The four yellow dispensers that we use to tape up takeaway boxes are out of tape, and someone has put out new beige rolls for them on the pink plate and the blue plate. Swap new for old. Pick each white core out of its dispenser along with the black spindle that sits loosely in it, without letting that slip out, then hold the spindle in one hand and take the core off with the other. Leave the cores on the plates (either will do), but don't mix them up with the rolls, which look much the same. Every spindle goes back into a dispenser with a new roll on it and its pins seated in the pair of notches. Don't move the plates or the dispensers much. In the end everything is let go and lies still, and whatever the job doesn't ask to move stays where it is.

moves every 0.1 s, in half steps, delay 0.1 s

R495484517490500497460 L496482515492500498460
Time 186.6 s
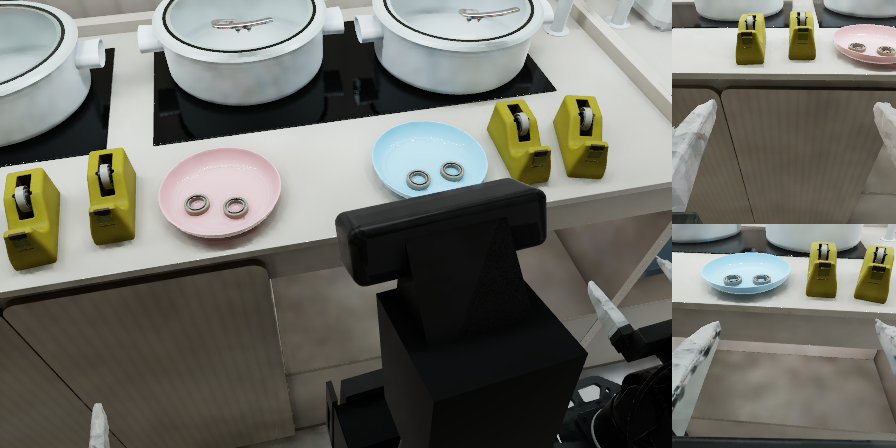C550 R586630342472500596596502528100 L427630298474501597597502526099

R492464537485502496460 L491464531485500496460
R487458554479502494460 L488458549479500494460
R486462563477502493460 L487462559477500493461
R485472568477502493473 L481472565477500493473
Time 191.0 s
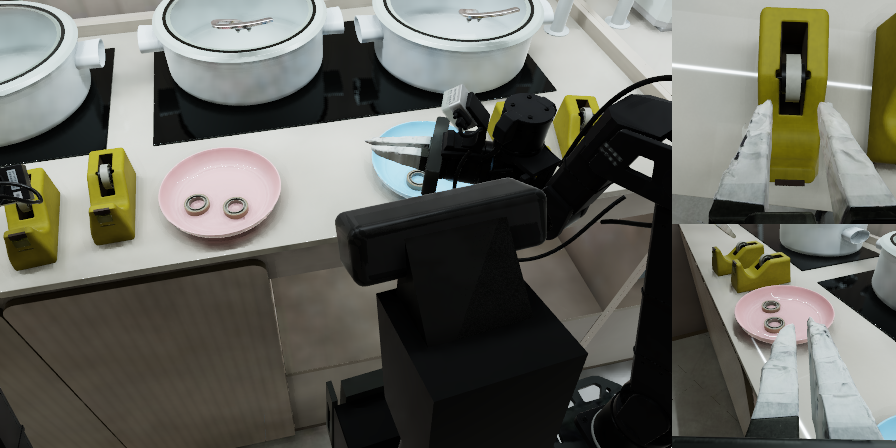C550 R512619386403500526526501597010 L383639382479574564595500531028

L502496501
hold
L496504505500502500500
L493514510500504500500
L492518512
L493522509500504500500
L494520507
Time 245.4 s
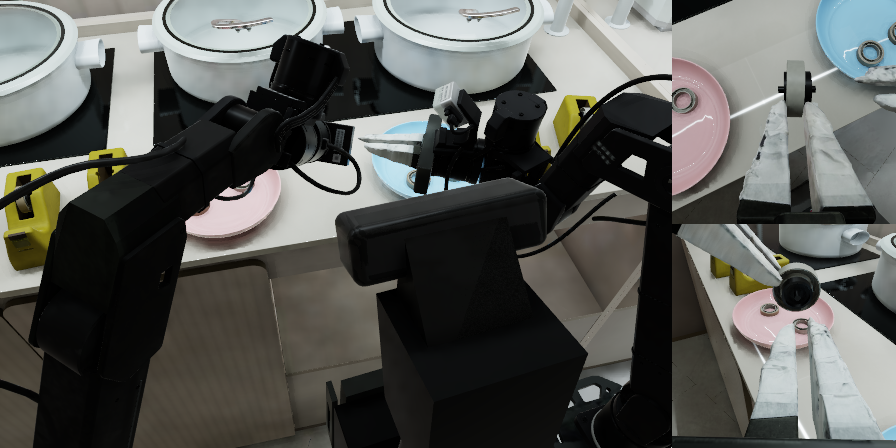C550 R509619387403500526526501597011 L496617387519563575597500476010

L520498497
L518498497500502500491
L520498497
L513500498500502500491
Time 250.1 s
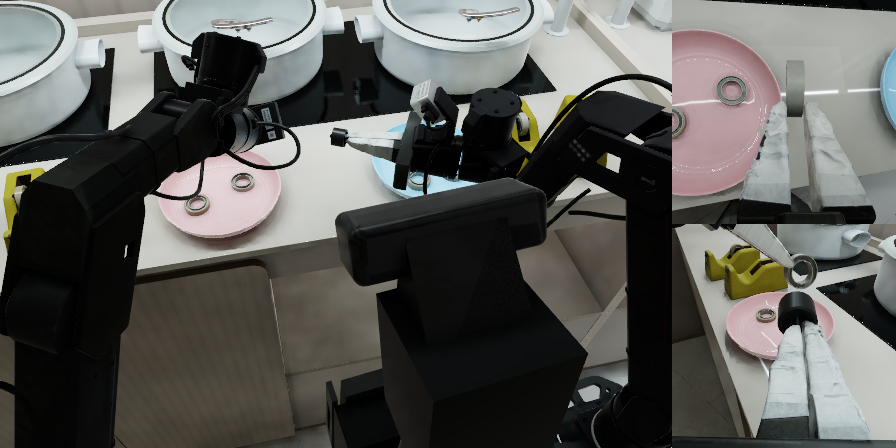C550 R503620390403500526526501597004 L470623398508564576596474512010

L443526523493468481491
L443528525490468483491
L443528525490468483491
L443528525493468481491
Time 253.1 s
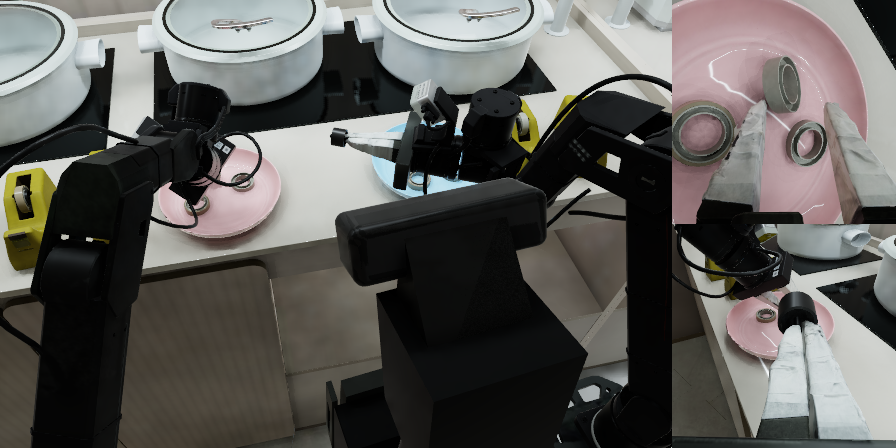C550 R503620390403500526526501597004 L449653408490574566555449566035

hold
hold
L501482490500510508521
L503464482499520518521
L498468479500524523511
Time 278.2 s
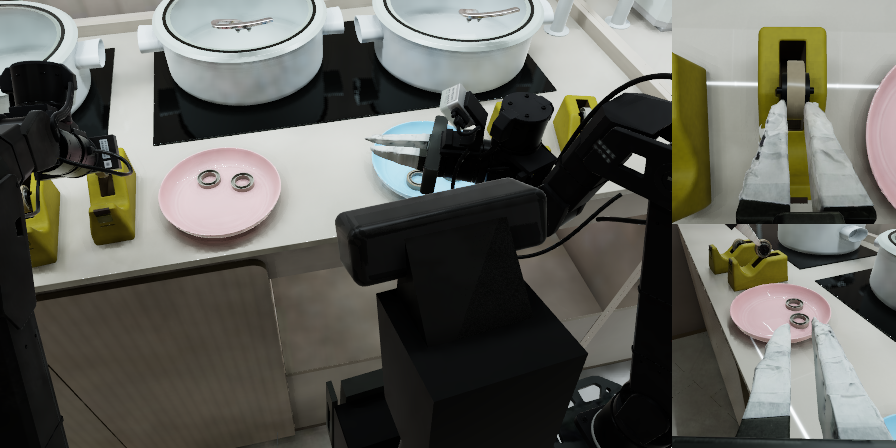C550 R512620387403501526526500597016 L410638397485573566598500522010

hold
hold
hold
L498498499
L496498499
L496498499
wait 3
L500504500
L500510500
L500516500
L502512501
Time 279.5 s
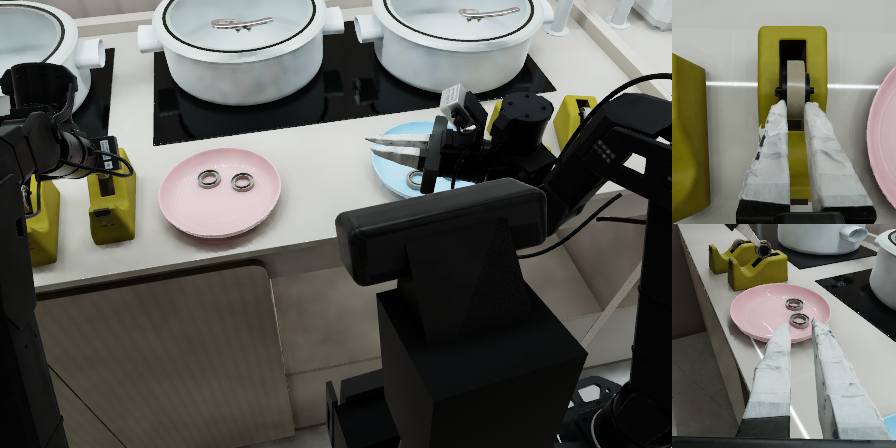C550 R512620387403501526526500597016 L410639397485573566598500522010

L502512501
L499514502
L500516500
L500516500
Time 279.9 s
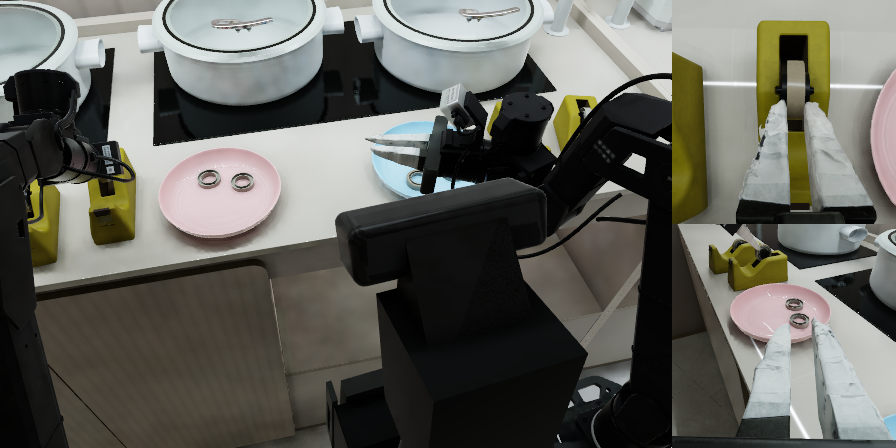C550 R512620387403501526526500597016 L410641397485573566598500522010

L500518500
L500516500
L500512500
L502504501
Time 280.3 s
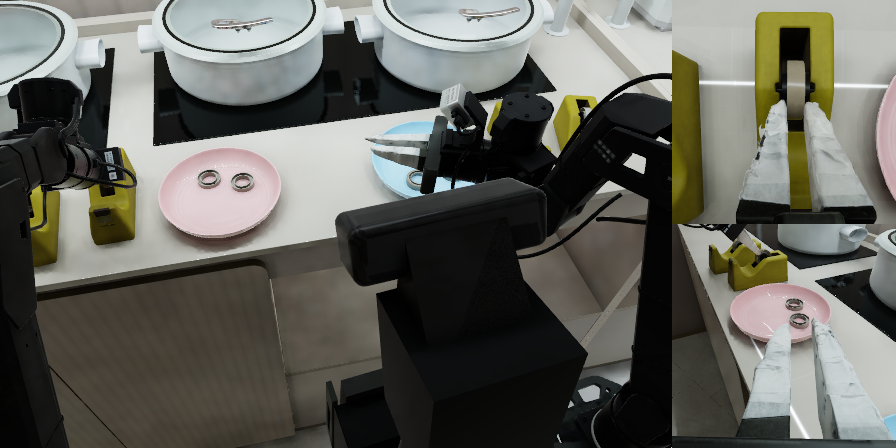C550 R512620387403501526526500597016 L410644397485573566598500522010

hold
hold
hold
L500502500500500500518
L500500500500500500518
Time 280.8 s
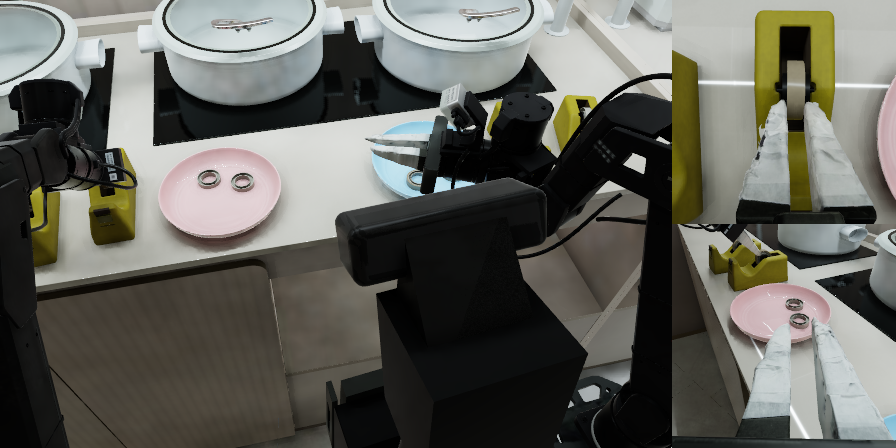C550 R512620387403501526526500597016 L410644397485573566598500522012

L500500500500500500513
hold
hold
hold
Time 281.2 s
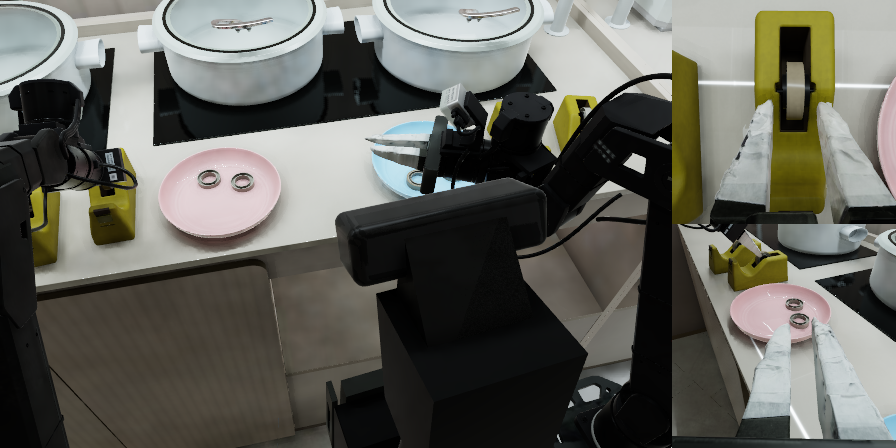C550 R512620387403501526526500597016 L410644397485573566598500522027

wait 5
R521504512495510495511 L502476492
R543508525488518490511 L504452485
R559506533485524487506 L510434478502502501484
R565506535485528485500 L514418479508504500484
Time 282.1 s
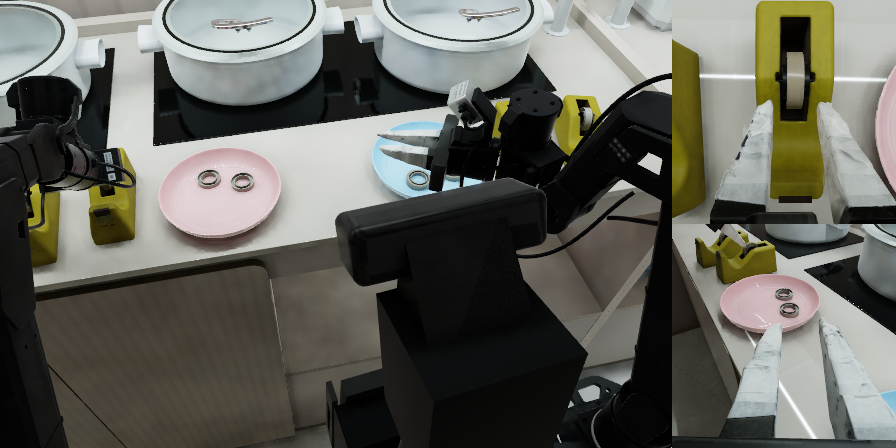C550 R517621390406506533533504594026 L410642395485575565598500522023

R565506535485528485500 L537434481513510498490
R565506535485528485500 L558454485518518497500
R564506537483528485500 L574474488520522497500
R565504535483530485500 L576482490520524495500
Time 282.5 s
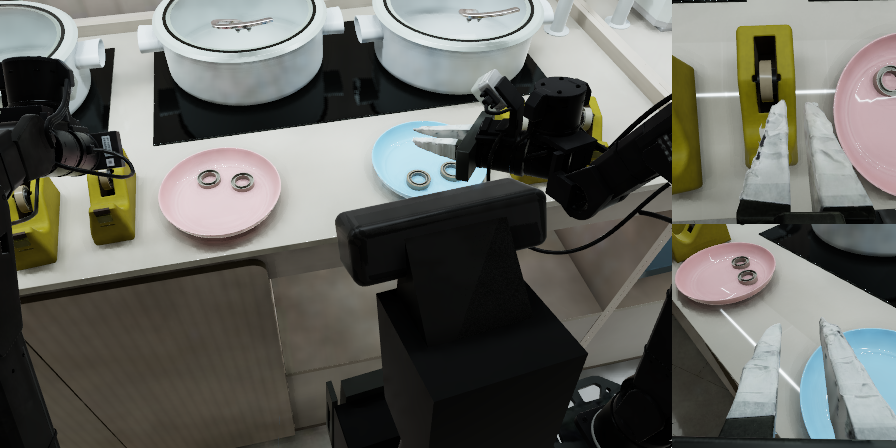C550 R530624397415521549551510585026 L418630392492568573599496515010

R564502537486530484500 L577486491520524495500
R563502535486528484500 L576488490522524496500
R564502537483528485500 L578490489522524496500
R564504537483530485500 L576486488523524494500
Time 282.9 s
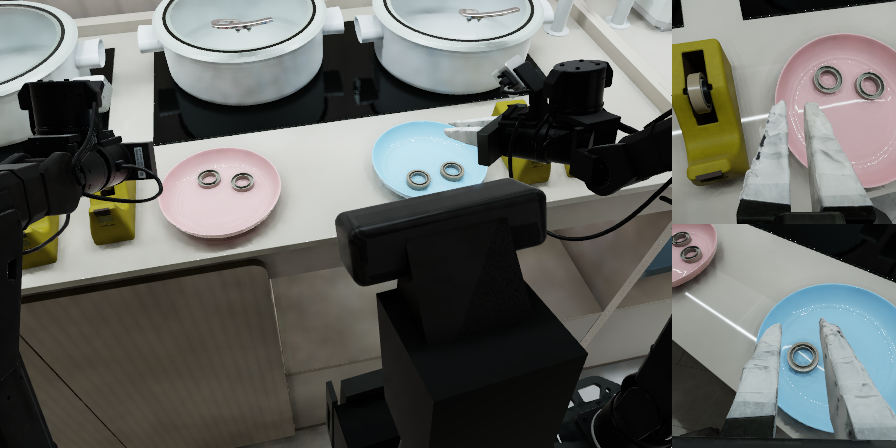C550 R542626404430537561569513572026 L432628391507557582600492498010

R564504537485530485500 L576486490523524494500
R563504535485528485500 L573488492522524496500
R565504535483528485500 L576490490522524496500
R564504537484528483500 L576490490522526496500
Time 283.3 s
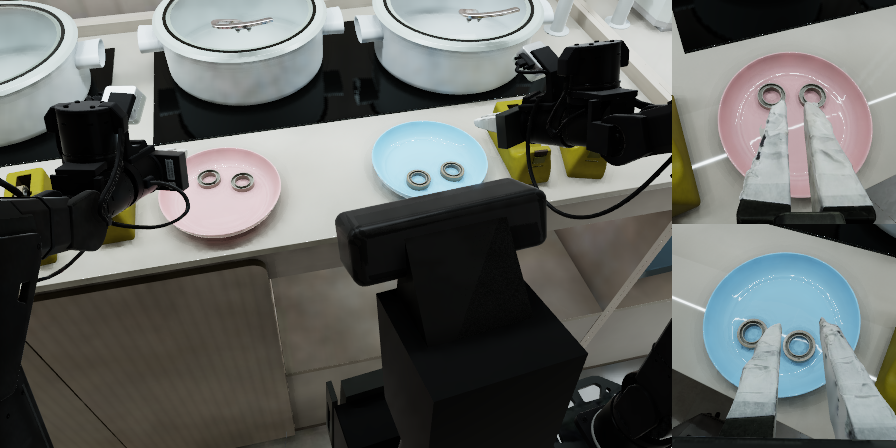C550 R555627410448551569583512555026 L447625390522543588597490480010

R564508537484528483500 L576492490523526494500
R564510537483528485500 L575492492523524494500
R564510537483528485500 L576494490520524495500
R564510537483528485500 L577500491518524495500
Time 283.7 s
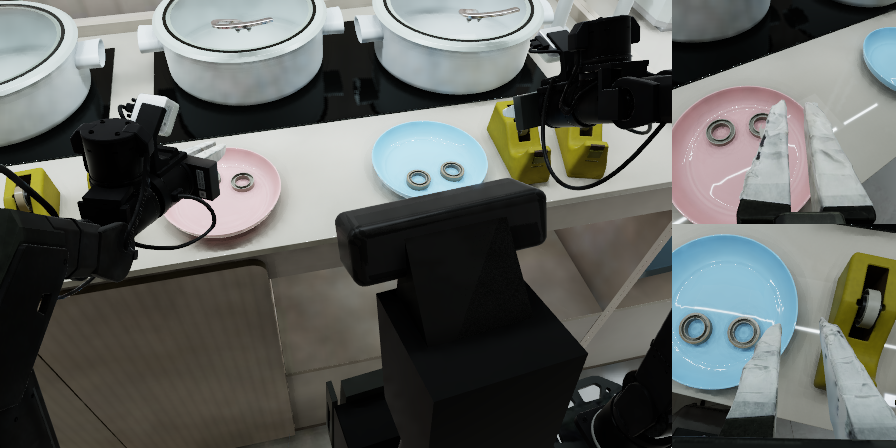C550 R570629418471565570594506534026 L463621388541524588591492460010

R560516538483526487500 L575498492520524495500
R556520537484524489500 L573498492518522495500
R535516524491514493500 L545504494511514497500
R515522515497506497500 L538504496509512498500
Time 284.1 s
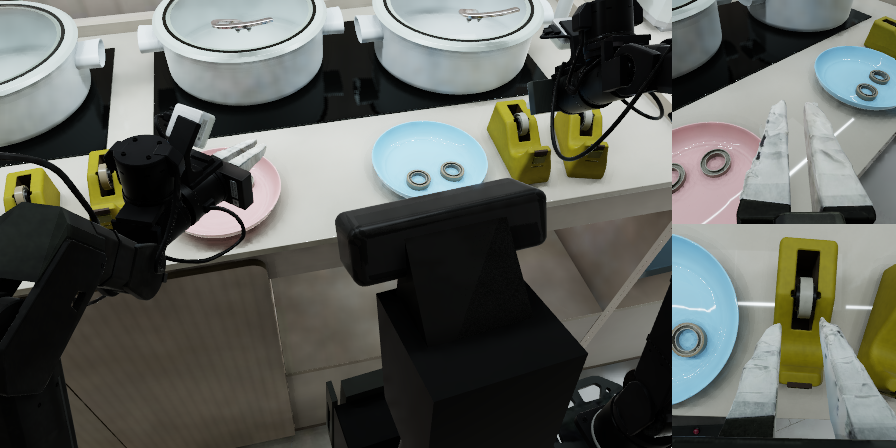C550 R579631424485572567598501520026 L475620387553513584585495448010

R502528509 L538500496509512498500
R500530508 L543498496509514496500
R500532506 L536500498509510498500
R501522504 L525502499507508498500
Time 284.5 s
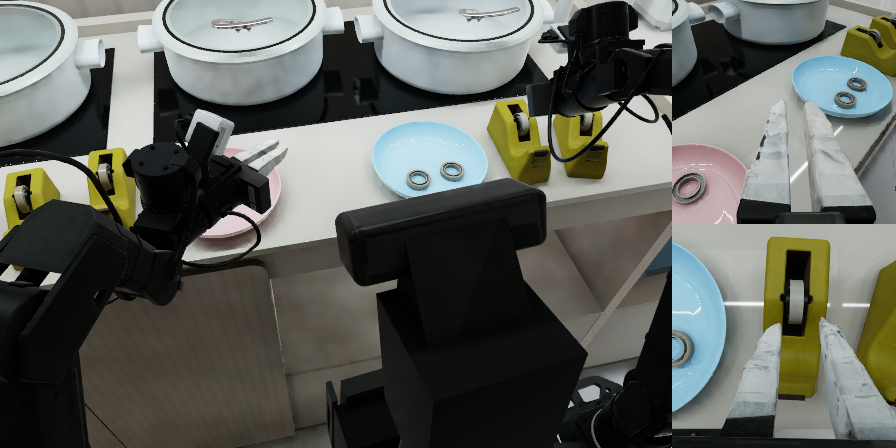C550 R580635426487573567598501519026 L483619386560506580580497440010

R499514504 L521500498504508499500
R499510502 L519500499504506499500
R499512502 L519498499504504499500
R499512502 L519498499506506500500
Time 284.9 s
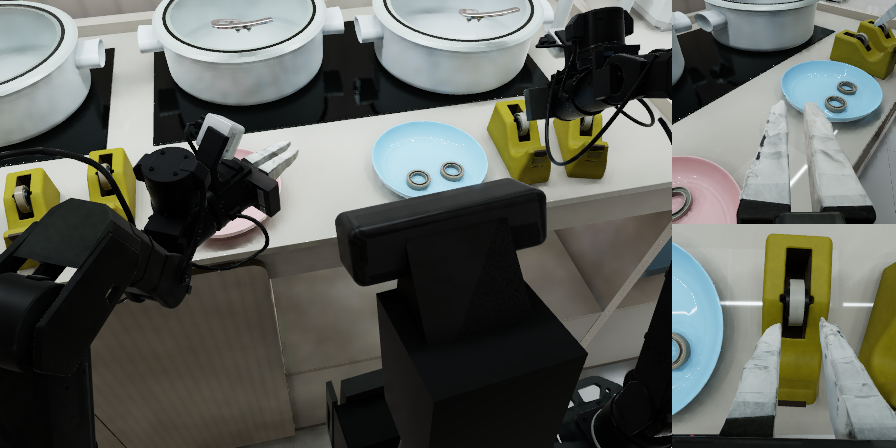C550 R580637426487573567598501518026 L486619386562503578578498438010

R499512502 L519496499506506500500
R499510502 L515498500
R499508502 L509500498
R500506500 L504498499
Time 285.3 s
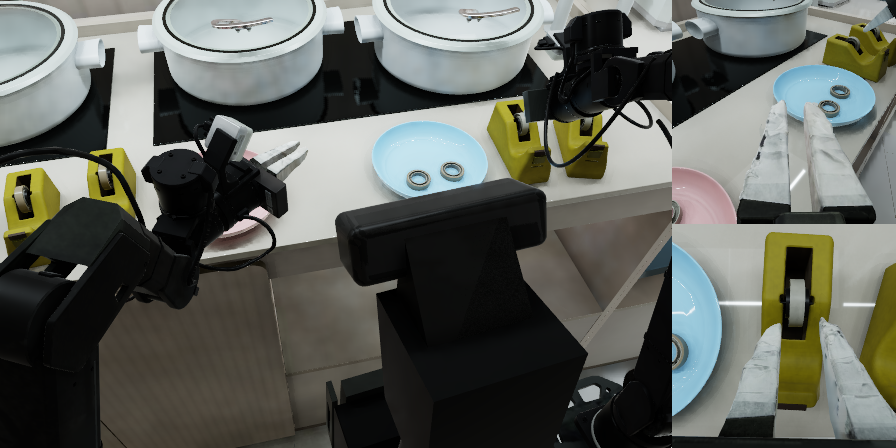C550 R580638426487573567598501518026 L489619386565501576576499435010

R500506500
R500504500
R500504500
R500504500
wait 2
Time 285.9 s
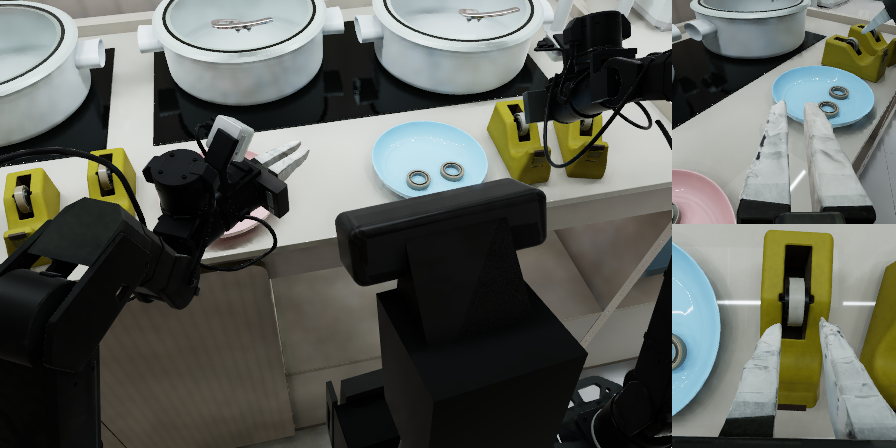C550 R580638426487573567598500518026 L489619385565501576576500435010

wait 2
R499508504
R498516508
R498522508498502499500
R500522506
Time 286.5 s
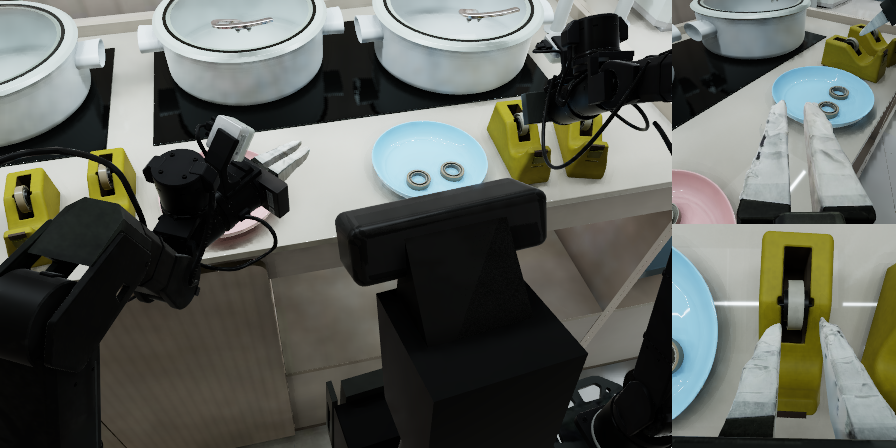C550 R580640427488573567598500517026 L489619385565501576576500435010

R497512503
R497510503500502500500
R496512505
R497514503
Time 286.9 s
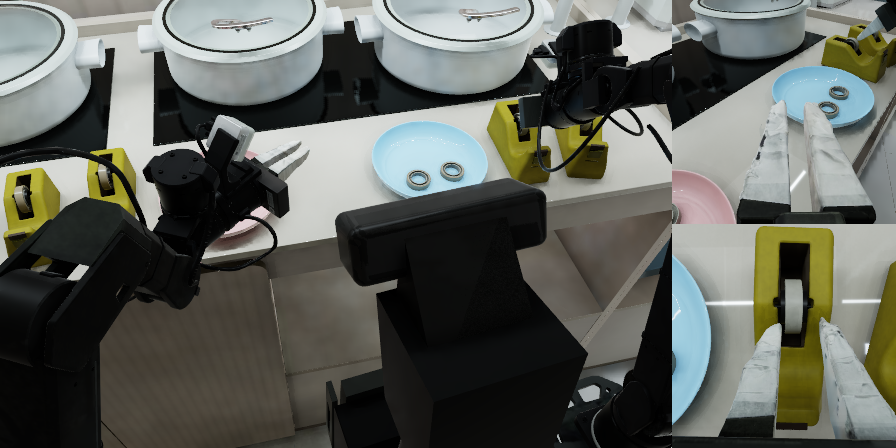C550 R580643428489573567599500516026 L489619385565501576576500435010

R497514503
R499514504
R497514503
R498510501
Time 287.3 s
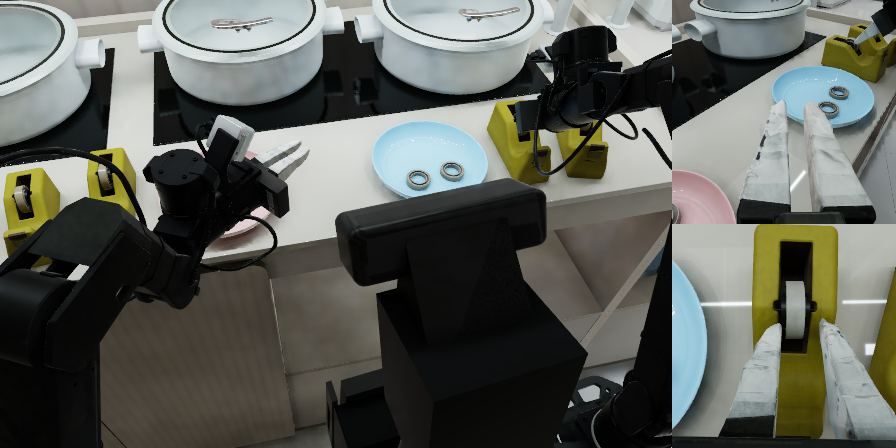C550 R580645429489573567599500516026 L489619385565501576576500435010

hold
hold
hold
hold
R498498499500500500474
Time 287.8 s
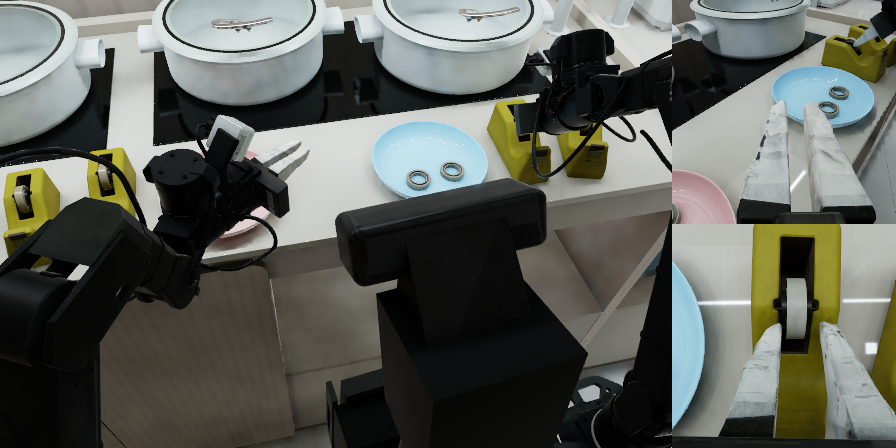C550 R580646429489574567599500516026 L489619385565501576576500435010

R500498500500500500474
R500500500500500500487
R500500500500500500491
R500500500500500500491
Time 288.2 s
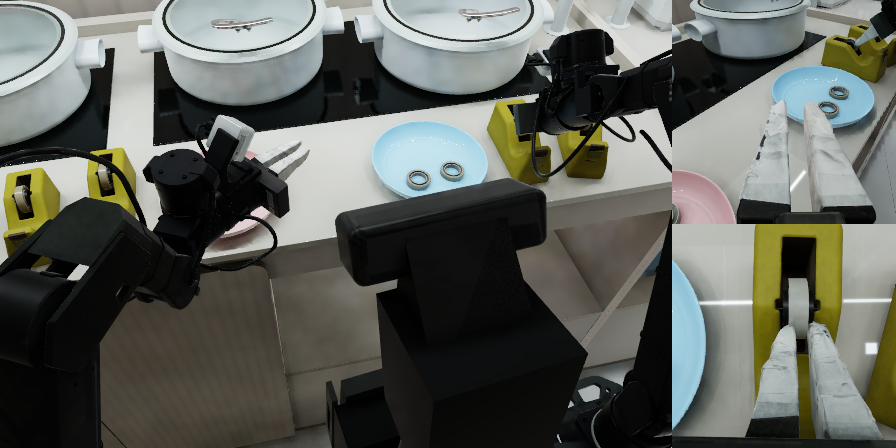C550 R580646429489574567599500516010 L489619385565501576576500435010

R500500500500500500491
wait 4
R500480500
R502462501
R501442502
R501428502506498502491
R494422500506494502491
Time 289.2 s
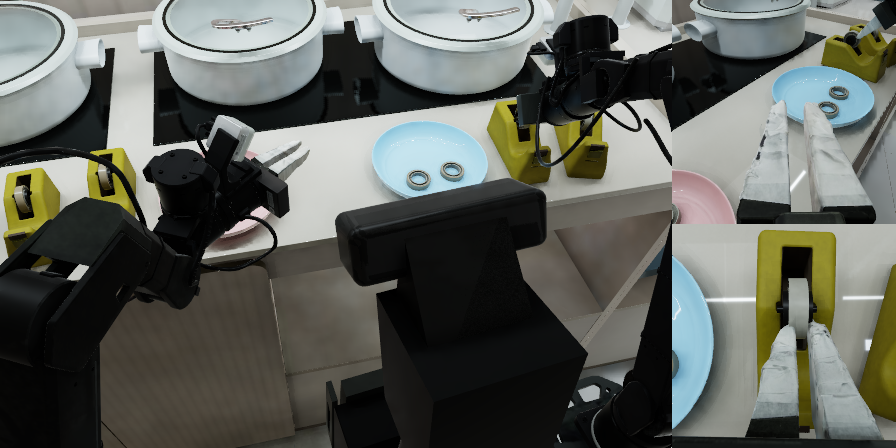C550 R580639429489574566599501516010 L489619385565501576576500435010

R487422496504494501491
R468440487504492501491
R451458476506490502491 L501500502
R436474467506490502491 L503500503
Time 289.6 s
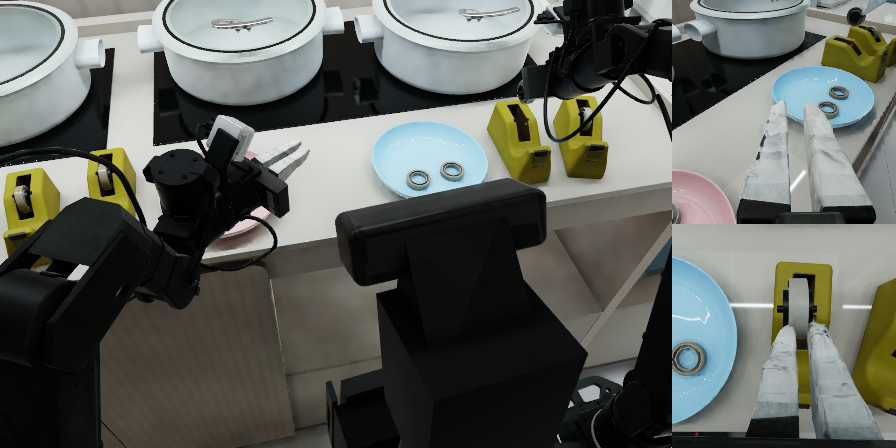C550 R575627427485572568598501521010 L489619386565501576576500435010

R435486467504490501491 L503500503
R435488467504488501491 L503502503
R435488467504488501491
R435488465504488501491 L501502502
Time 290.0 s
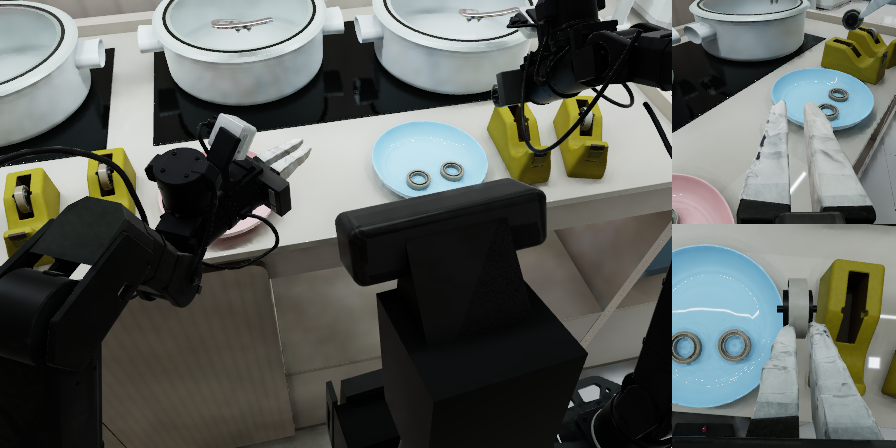C550 R562625421480571567596501527010 L490619386565500576576500435010

R435488465506488502491 L501500502
R435488465504490501491 L503500503
R435488465504490501491
R433488466503488503491
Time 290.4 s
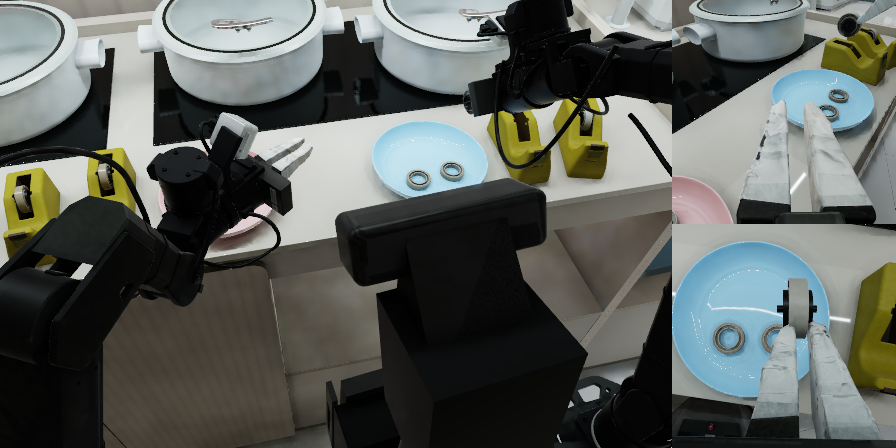C550 R550624414475569568594501534010 L490618386565500576576500435010

R435488465503488503491 L501502502
R435486467506488502491
R435484467506488502491 L502502501
R433488466503488503491 L502502501
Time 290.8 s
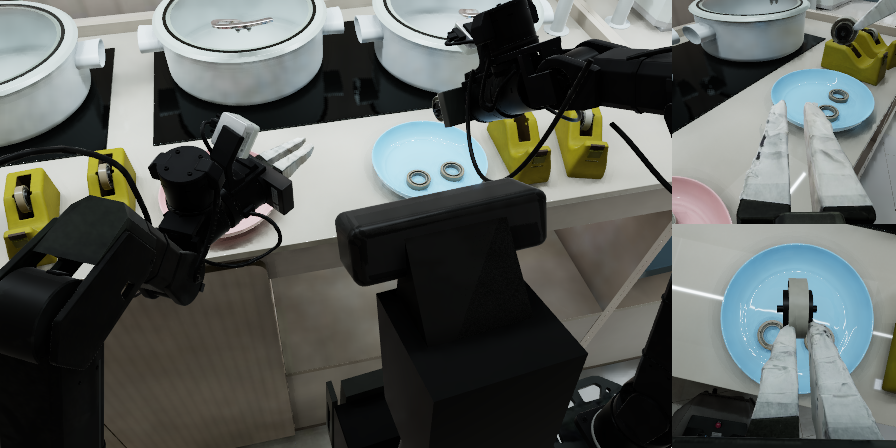C550 R537622408469568567591501541010 L491618387565500576576500435010

R435492467503488503491 L501502502
R435492467504488501491 L501500502
R435494467502490501491
R433492466502488501491 L502500501
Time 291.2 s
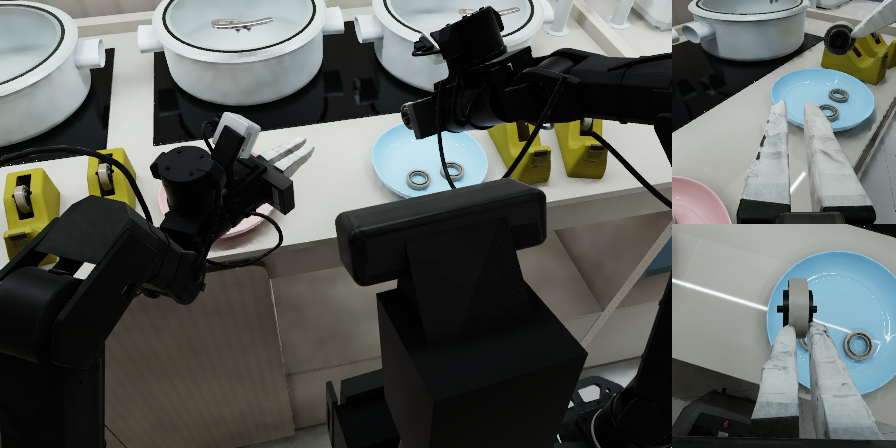C550 R525620401464565566588501547010 L491619387565501576576500435010

R433492466504488501491
R435492467504490501491
R436492467502490501491
R458494478502492501491
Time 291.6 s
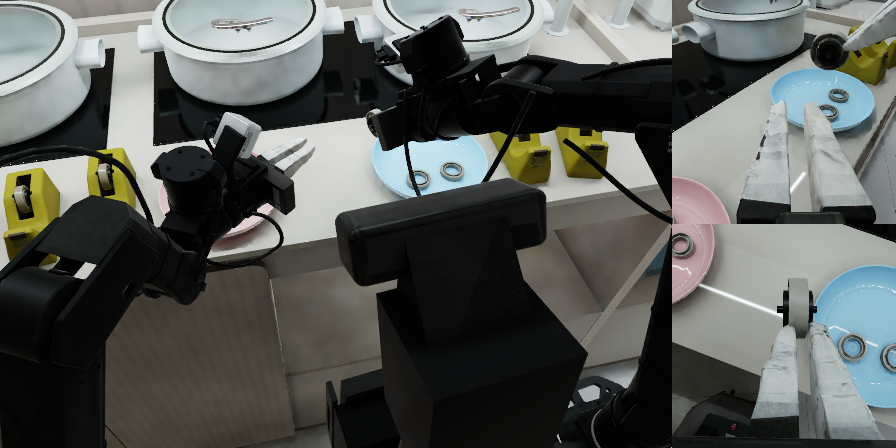C550 R514619396459564565585500553010 L491619387565501576576500435010

R465496484502494501491 L502500501
R467496484502494501491
R464496481501494502491
R471498485502496501491
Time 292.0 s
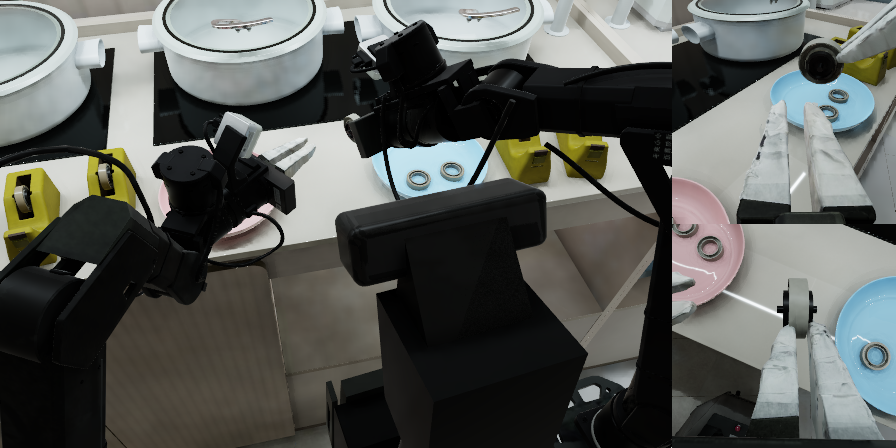C550 R507618392456563564583500556010 L491619387565501576576500435010

R478498490502496501491
R482498491
R484496491
R483496493500498500491
